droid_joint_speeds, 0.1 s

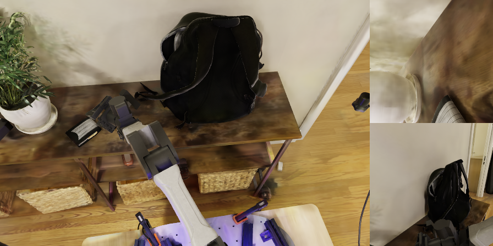R joints 22 170 120 26 -18 68, 599 334 64, 69 60 -39, -13 -44 -89, 61. Camera -70 93 999, 54 -9 -84, -16 -99 1

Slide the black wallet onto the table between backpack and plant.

[0.16, -0.07, -0.05, -0.02, 0.33, -0.66, 0.18]
